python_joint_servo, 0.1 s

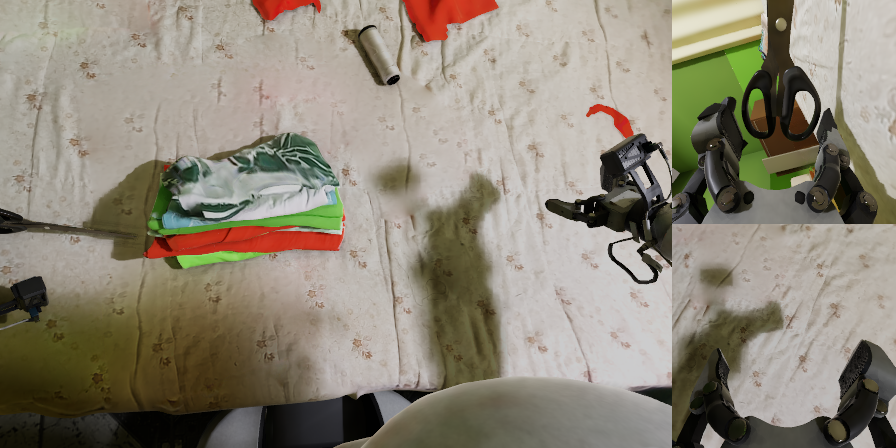R joints -96 -59 109 -109 -50 -34 54, 419 -343 163, 66 36 -66, 48 -87 0, 121. L joints 73 -40 -38 -29 101 55 40, 388 561 68, 96 -22 -19, -14 23 -96, 81. Camera 148 198 854, 28 -19 -94, -6 -98 18
right.servo_j([-1.682, -1.035, 1.903, -1.900, -0.866, -0.590, 0.948])
right.gripper.move(0.121)
left.servo_j([1.280, -0.698, -0.662, -0.512, 1.760, 0.956, 0.692])
left.gripper.move(0.081)

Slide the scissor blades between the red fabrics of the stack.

right.gripper.move(0.120)
left.servo_j([1.279, -0.734, -0.736, -0.484, 1.826, 0.947, 0.696])
left.gripper.move(0.040)
